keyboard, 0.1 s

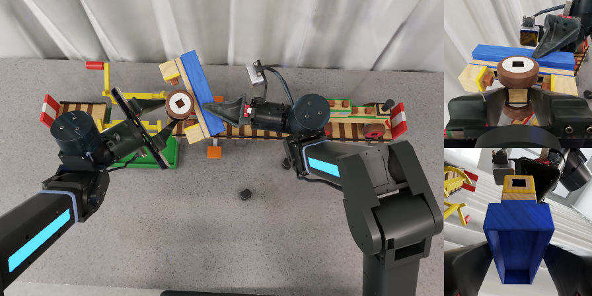R -31 570 281, -99 -7 13, 2 -92 -38, 52. L -96 563 275, 75 22 62, 54 34 -77, 31. Camera 845, -1 94 33, 100 1 0

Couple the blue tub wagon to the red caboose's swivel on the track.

R> s1 x41 L> a1 f1 w2 e2 l1 x31
